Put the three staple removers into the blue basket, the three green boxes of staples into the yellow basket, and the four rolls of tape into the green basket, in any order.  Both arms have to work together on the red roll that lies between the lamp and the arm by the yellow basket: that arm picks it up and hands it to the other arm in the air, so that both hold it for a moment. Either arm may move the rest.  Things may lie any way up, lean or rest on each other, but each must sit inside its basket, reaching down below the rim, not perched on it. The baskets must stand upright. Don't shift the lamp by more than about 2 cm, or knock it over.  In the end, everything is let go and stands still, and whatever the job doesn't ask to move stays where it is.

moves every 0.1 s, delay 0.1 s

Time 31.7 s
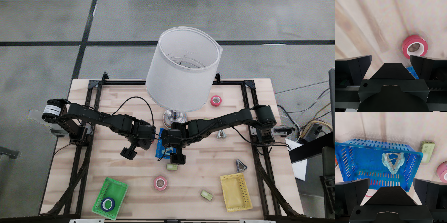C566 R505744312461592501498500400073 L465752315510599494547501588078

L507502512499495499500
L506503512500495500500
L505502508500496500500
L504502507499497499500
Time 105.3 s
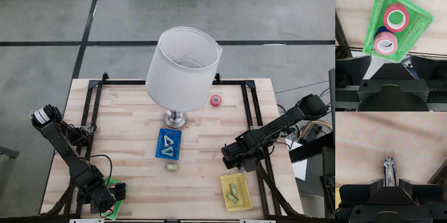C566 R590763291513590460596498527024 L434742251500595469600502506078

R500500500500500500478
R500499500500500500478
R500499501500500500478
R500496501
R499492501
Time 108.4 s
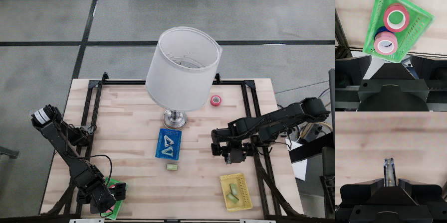C566 R571751297496588453600503498023 L434742251500595469600502506078

R485495505498509502490
R485495504498509502490
R489497503499507501490
R489497503498507501490
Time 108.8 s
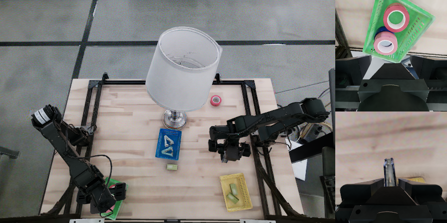C566 R566750298489587452599505486023 L434742251500595469600502506078

R488497504498508501490
R485496504498509502490
R485495504498509502490
R489496503499507501490
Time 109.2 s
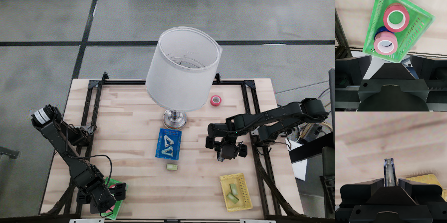C566 R561749300482586451597506475023 L434742251500595469600502506078

R489496504499507501490
R488496504498508501490
R485496505498509502490
R485496504498509502490
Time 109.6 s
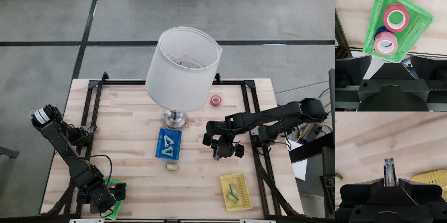C566 R557748301476584452593507465023 L434742251500595469600502506078

R489497503499506501490
R489496503499506501490
R487496504499508501490
R485496504498509502490
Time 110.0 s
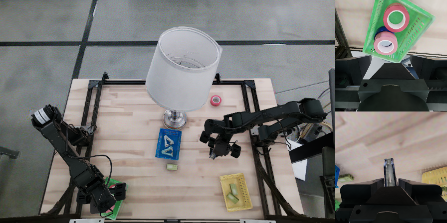C566 R552746302470583453589508456023 L434742251500595469600502506078

R485495505498510502490
R489496504498507501490
R489496504499507501490
R488497504499508501490
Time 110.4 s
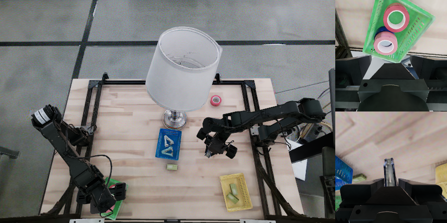C566 R547745304463582455583508445023 L434742251500595469600502506078

R486496504498509502490
R485495505498509501490
R489496504498507501490
R489496504499507501490
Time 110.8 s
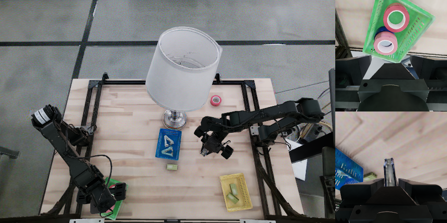C566 R542744306457580458577508436023 L434742251500595469600502506078

R488497504498508501490
R485496505498509502490
R485496505498509502490
R489497503499507501490
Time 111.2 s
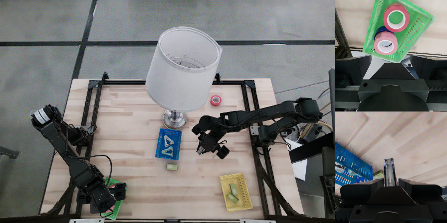C566 R537743307451578462569508428023 L434742251500595469600502506078

R490497503499507501490
R488496504498508501490
R485495505498509502490
R485495505498509502490
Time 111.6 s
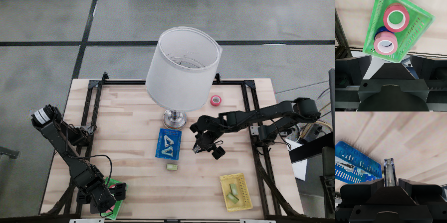C566 R533742309446577466561507421023 L434742251500595469600502506078

R489497504499507501490
R489497503499507501490
R487496504499508501490
R486496505498509502490
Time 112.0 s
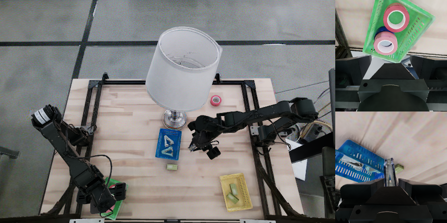C566 R528741310442576471552507415023 L434742251500595469600502506078

R485496506498509502490
R489497504499507501490
R489497504499507501490
R487497504498508502490
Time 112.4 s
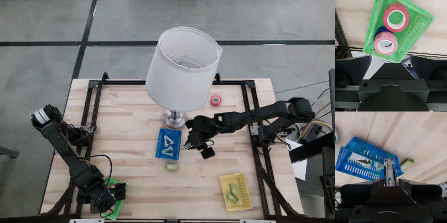C566 R523740312437574476542506409023 L434742251500595469600502506078

R485496505498509502490
R485496505498509502490
R489498504499507501490
R489498504499507501490
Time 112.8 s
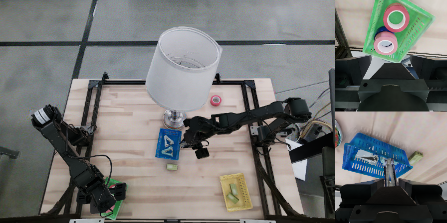C566 R518739313433572482531505405023 L434742251500595469600502506078

R487498504498508501490
R485498505498509502490
R485498505498509502490
R490498504499507501490
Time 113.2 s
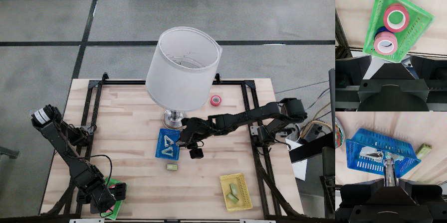C566 R513739315431571488521504402023 L434742251500595469600502506078

R489500504499507501490
R487502504498508502490
R486503504498509502490
R486502505498509502490
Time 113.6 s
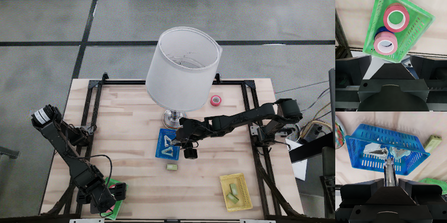C566 R508739316429570494510502401023 L434742251500595469600502506078

R489501504499507501490
R493506502499504501490
R495511502499503501490
R495515502499503500490
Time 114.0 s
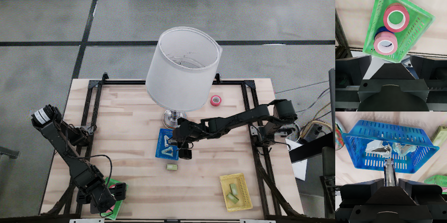C566 R505741317427568499502501400023 L434742251500595469600502506078

R495514502499503500490
R496510501
R498510501
R499512501
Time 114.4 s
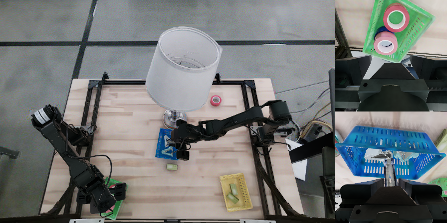C566 R503746318427568501499500400023 L434742251500595469600502506078

R500515501
R500511500
R500509500
R499510501
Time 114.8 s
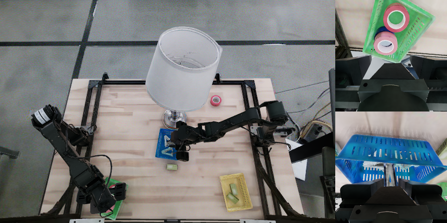C566 R503751318427568501499500400023 L434742251500595469600502506078

R500508501
R500502500500501500530
R500500500500501500530
R500499500500501500525
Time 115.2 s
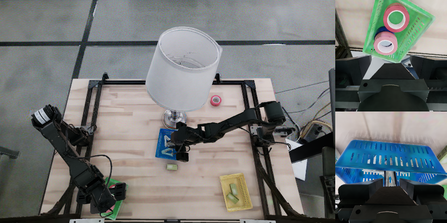C566 R503754318427568501498500400036 L434742251500595469600502506078

R500499501500500500506
R499494500
R500491500
R500487501
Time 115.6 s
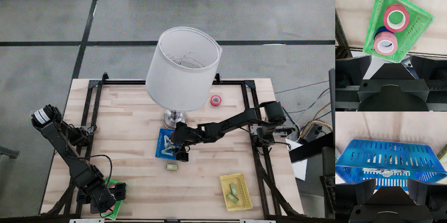C566 R503753318427569501498500400052 L434742251500595469600502506078

R501486501
R500484500
R500485500
R501486498500500500488
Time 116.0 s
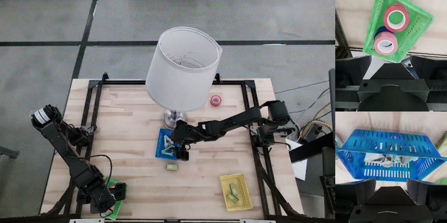C566 R503747318427569501498500400052 L434742251500595469600502506078

R502487496500500500488
R501491497500500500492
R500497499
hold
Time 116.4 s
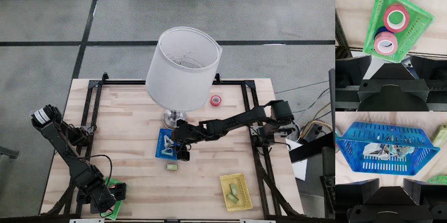C566 R503743317427569501499500400040 L434742251500595469600502506078

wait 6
R503502491
R512509470500502499500
R523516448
R532518440500503500500
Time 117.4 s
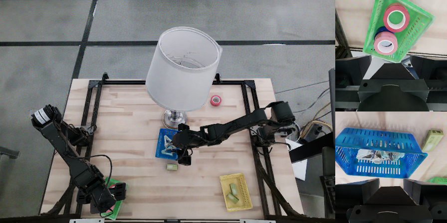C566 R506745309428569502497501400040 L434742251500595469600502506078

R533515446
R525510465500502501500
R511503486
R503501498
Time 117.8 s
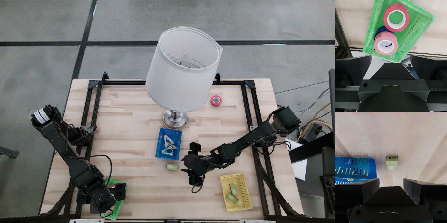C566 R517750291427569505495501400040 L434742251500595469600502506078

R500499500
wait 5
R497505501
R494510501
R492513501
